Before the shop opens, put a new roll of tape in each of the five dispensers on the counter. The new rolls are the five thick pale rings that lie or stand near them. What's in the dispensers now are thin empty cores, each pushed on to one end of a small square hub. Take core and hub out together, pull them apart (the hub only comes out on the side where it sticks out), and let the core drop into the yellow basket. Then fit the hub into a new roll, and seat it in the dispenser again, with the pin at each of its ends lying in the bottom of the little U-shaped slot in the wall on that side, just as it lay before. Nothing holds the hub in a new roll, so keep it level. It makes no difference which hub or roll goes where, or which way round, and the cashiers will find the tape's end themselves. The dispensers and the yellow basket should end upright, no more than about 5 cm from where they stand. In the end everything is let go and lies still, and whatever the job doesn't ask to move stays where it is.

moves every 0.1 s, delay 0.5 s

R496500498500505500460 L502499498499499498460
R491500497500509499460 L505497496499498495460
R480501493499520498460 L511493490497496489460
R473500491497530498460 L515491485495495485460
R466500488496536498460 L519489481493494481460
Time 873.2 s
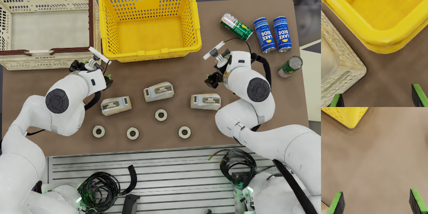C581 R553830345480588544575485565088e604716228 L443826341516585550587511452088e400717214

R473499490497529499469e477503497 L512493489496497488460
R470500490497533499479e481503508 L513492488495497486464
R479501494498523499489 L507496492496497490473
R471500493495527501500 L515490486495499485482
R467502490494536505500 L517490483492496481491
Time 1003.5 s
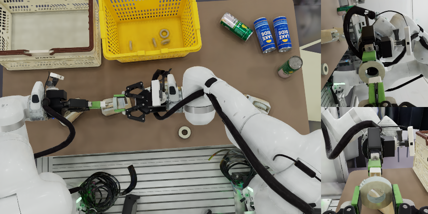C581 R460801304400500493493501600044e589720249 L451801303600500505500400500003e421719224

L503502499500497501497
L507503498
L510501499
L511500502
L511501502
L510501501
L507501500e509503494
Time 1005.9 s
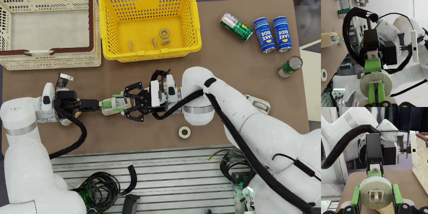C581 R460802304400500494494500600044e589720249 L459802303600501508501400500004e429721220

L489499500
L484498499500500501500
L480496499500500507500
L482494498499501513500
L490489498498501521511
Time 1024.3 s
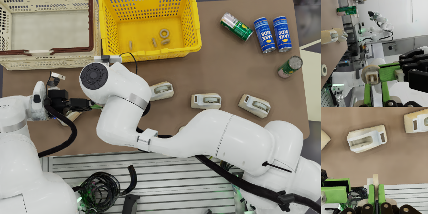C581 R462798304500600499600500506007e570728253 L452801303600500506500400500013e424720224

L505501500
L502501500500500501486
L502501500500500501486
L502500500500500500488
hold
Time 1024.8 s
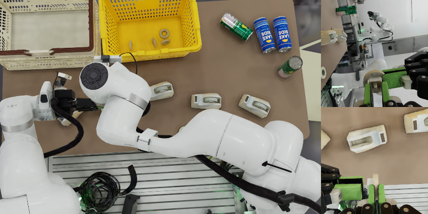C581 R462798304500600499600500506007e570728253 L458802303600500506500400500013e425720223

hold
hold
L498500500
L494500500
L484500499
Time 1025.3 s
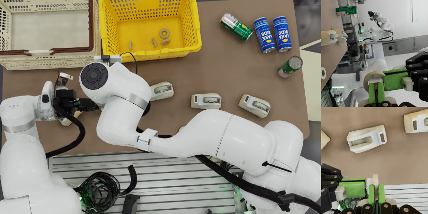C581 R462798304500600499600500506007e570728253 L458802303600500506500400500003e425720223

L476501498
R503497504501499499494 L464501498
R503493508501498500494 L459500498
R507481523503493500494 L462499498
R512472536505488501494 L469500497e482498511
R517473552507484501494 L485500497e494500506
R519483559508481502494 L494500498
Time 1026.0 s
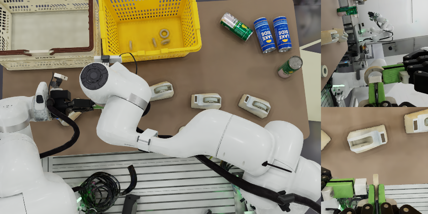C581 R462798304500600499600500507007e571728254 L450803303600500506500400501003e421720225

R519495564509480503494
R518500564509480504494
R519502562508480504494
R519501562508480504494
R518502560507481505494
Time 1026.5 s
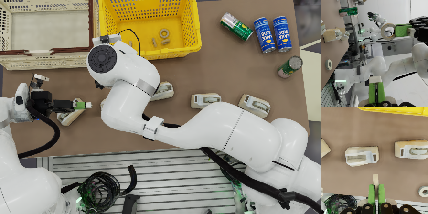C581 R469786325497600509595500530007e573728256 L437802302600499506499400500003e413719230

R516505557506481506494
R511511544504485505494
R508516532503490504494
R500512513501494502494
R500505505
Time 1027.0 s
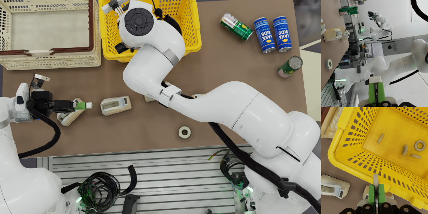C581 R479786359484596521578499563007e577729262 L437802302600500506500400500003e413719230

hold
hold
hold
hold
R499500500500500500517
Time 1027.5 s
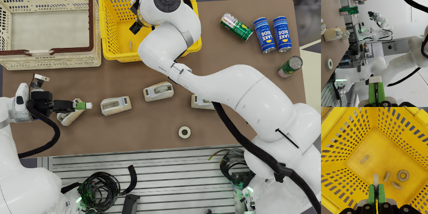C581 R483791373475594522566500575007e579731268 L437802302600500506500400500003e413719230

R499499500500500500517
R501499497500499500517
R503500493500498499507
R511500478499495498540
R517499464498492497540
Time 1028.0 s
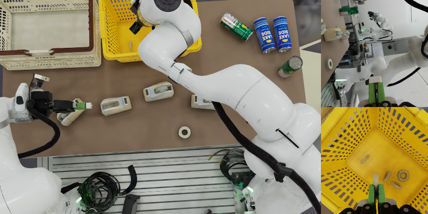C581 R483791373475594521566501575007e579731268 L437802302600500506500400500003e413719230

R525500449497488496537
R528503442496486495527
R529516438496486495518
R529525438497485495508
R529540439498485494500
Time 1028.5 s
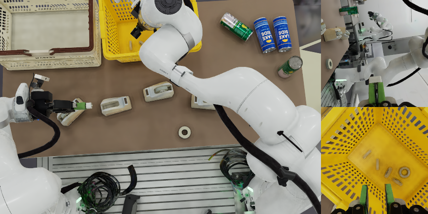C581 R486791365476595518560500580036e583727262 L437802302600500506500400500003e413719230

R529547440498486494500
R529552440499486495500
R528552440499485495500
R529551440500485494500
R528551440500486494500
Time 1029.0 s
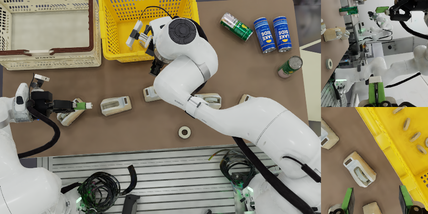C581 R501801334484598505536501593063e593718243 L437802302600500506500400500003e413719230

R526547445500487495500
R525543450500488496500
R516530465501491497500
R511520477501495498500
R504507491
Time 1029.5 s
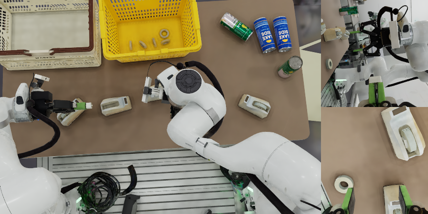C581 R516828302495600499508501600063e600716228 L437802302600500506500400500003e413719230

R502501498
hold
hold
hold
hold
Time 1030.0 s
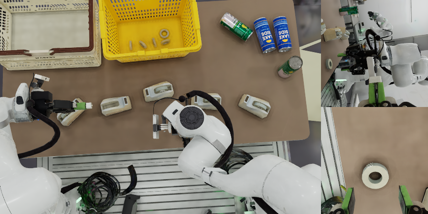C581 R524843285501600499494501600063e603716221 L437802302600500506500400500003e413719230

R501502500
R501505500
R500511501
R499516501
R499520502
R499521502
R499518501
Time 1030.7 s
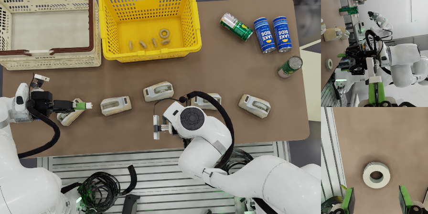C581 R524843285501600499494501600063e602716222 L437802302600500506500400500003e413719230

R499515501
R499509501
R500506501
R499503501501499500460
R499502501501499500460
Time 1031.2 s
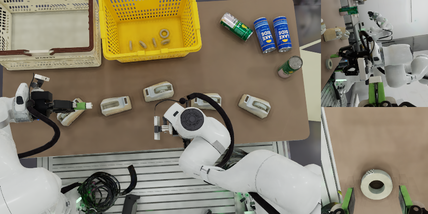C581 R524852285501600499494501600063e599716226 L437802302600500506500400500003e413719230

R499502500500500500460
R500502500500500500460
R500501500500500500460
R500501500500500500460
R500495500500500500460
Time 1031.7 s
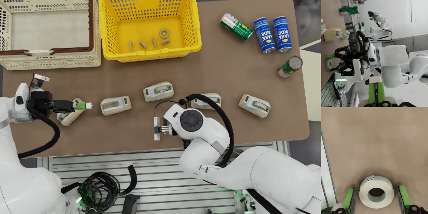C581 R524855285501600500494500600050e597716229 L437802302600500506500400500003e413719230

R500489500
R496472501500500503490
R492458502499500506490
R483447504499500514490
R476443506498500520490
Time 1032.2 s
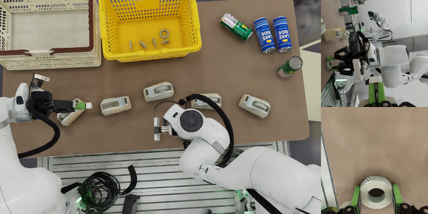C581 R524855285501600500494500600044e598716227 L437802302600500506500400500003e413719230

R470442509498499526490
R466442510497499528490
R463446510497499530490
R463449510498499530490
R463461510498499530490e517499524
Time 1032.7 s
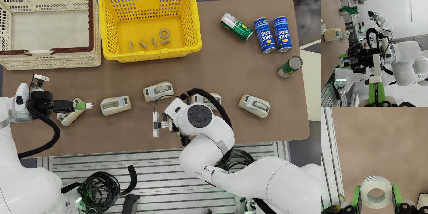C581 R517833288482598500495499600044e607716219 L437802302600500506500400500003e413719230

R463471510498499530490e509498533
R464488511498500528490
R477495508499500517490
R475497509499500519490 L501499500
R468492509499499526490 L512499501
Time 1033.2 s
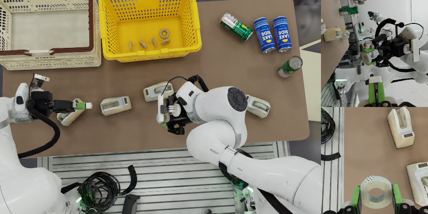C581 R498806294435576496494500600044e617717219 L437802302600500506500400500003e413719230

R460495516499500533490 L523499502
R462500517499500530490 L541499503
R465496513499500528490 L550499504
R476494508500500520490 L544499504
R483496507500501515490 L532500504e528508486
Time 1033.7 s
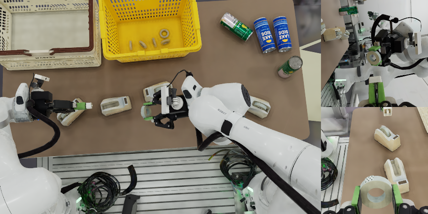C581 R484802298410544494493501600044e612716232 L438802302600499506499400500003e416719229

R491494503500500507490 L512499503e515505494
R497495501 L504500501
R500495501
R500495500
R500497499
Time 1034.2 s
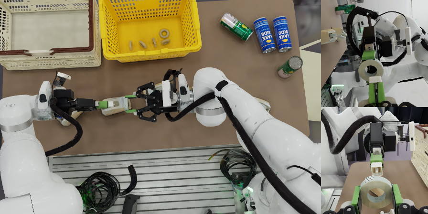C581 R469802304400503494494500600044e594718244 L458801304600500505500400500003e427721224

R500497499
R500497499
hold
hold
hold
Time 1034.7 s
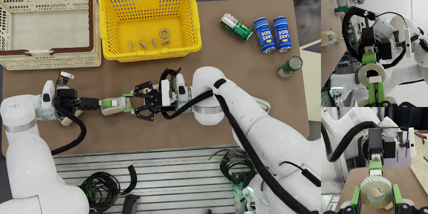C581 R469802305400501494494500600044e591719245 L459801304600500506500400500003e430722223

L502501500
L503503499
L506503499
L509502500
L511501501
L511501501
L508501501
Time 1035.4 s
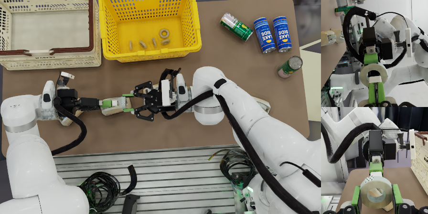C581 R469801305400501493493500600044e592719245 L460801304600500505500400501003e430722222

L505501501
L502501501
hold
hold
hold
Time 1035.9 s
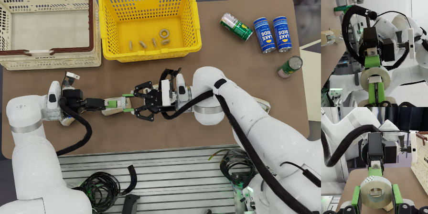C581 R469801305400501493493500600044e592718245 L464802304600499505499400500003e432723221

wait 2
L501500500
L502500500
L504500500
L506500501
L505500501
L503500500
L501501500500500500514
L500501500500500500510
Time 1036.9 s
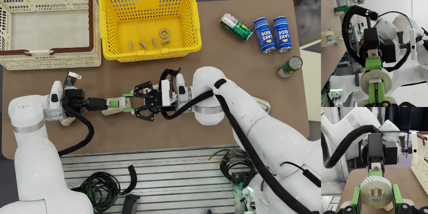C581 R469801305400501493493500600044e592718245 L466802304600500506500400500003e433723220

L500501500500500500509
hold
L498500500
L496500500
L489499500500500501500
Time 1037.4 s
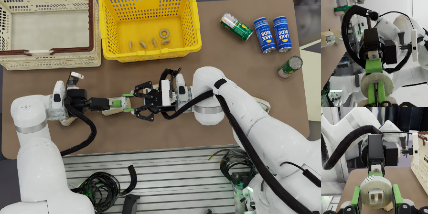C581 R469801305400501493493500600044e592718245 L467802304600500506500400500012e433723220

L483498499
L479495499500501507500
L480493498500501513500
L490488498499501522511
L498486497498500525511
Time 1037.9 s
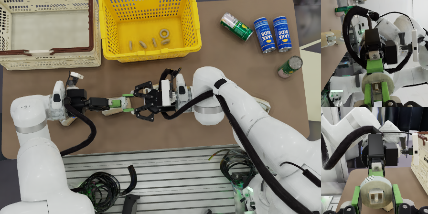C581 R469801305400501493493500600044e592718245 L466803304600501506501400501013e435724219

L504486498498500528509
L503488498498500528500
L504488499498500529500
L506488500498500529500
L508490500498500529500
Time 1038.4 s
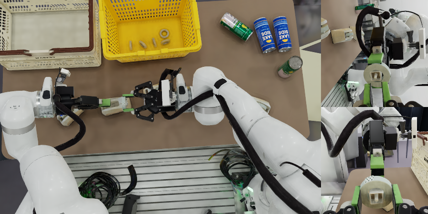C581 R469801305400501493493500600044e592718245 L459799304596529505529404501023e447732210

L508491500498500529500
L508493501498500529500
L509493501498499529500
L509495502498499529500
L509496502498500529500
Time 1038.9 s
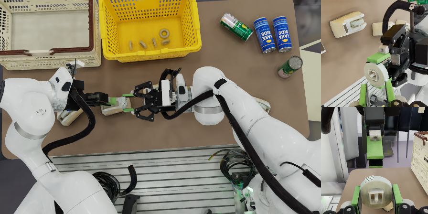C581 R469801305400501493493500600044e592718245 L462794304567574504574433504024e463750194

L508497501497500524500e507509507
L506497501498499520500e505505507
L502497500499499512500
L502498500499500507500
hold
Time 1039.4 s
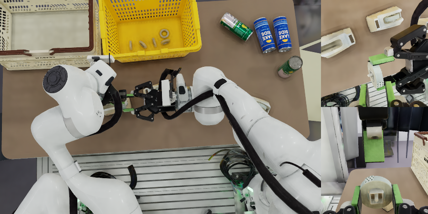C581 R469801305400501493493500600044e592718245 L468791304520598502598480505024e470761193

L497499501
L498498500
L499499499
hold
hold
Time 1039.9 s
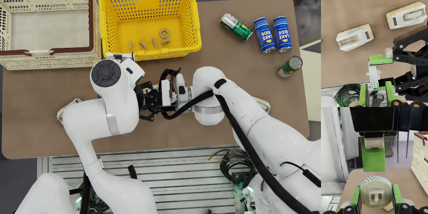C581 R469801305400501493493500600044e592718245 L470791304500600500600500506024e472764195

hold
L500501500
L500503500500499500500
L500508500
L500512500
L501514500
L501514500
L501510501
L500507501
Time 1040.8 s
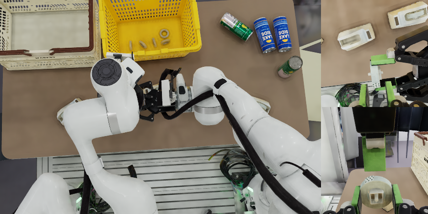C581 R469801305400501493493500600044e592718245 L469792304499600499600501506024e473764195

L500504501501499500476
L501503501501499500476
L501502501501500500478
L500502500501500500488
L500501500501500500489
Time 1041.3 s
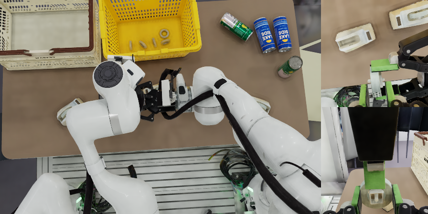C581 R469801305400501493493500600044e592718245 L470797304499600499600501507024e473766194

L500501500501500500489
R500499500500500500516 L500501500500500500489
R501499500500500500516
R501499500500500500516
R501500500500500500509
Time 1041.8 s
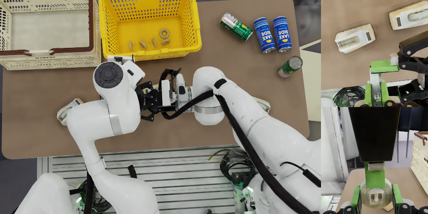C581 R469801304400501493493500600044e592718245 L470797304499600499600501507011e473767193

R507502501
R513502501
R525500502 L499502500500503500490
R531499501 L498504501500506500490
R539499502 L492515503500517500490
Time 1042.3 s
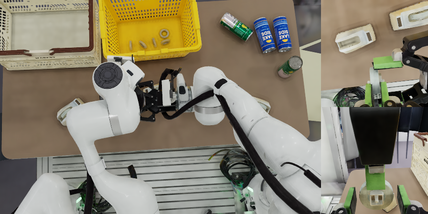C581 R469801304400501493493500600060e593718244 L469798304499600500600501507011e473767193

R542499501 L487523504500527500490
R535499501 L481533506500537499490e488483490
R526499500 L478537508499544499490e484475491
R511501499 L476540508499547499490
R504500500 L476540509500548500490
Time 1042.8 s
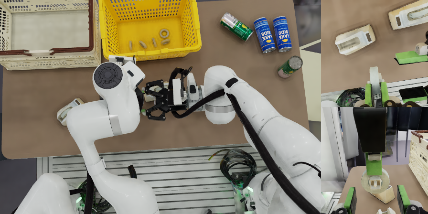C581 R481801306400501494494500600059e599717243 L469800305499600500600501493011e472766192

L478536508500543500490
L482533506499538499490e486475506
L488521505499526499490e487476507
L492513503500515499490
L497505501500507500490
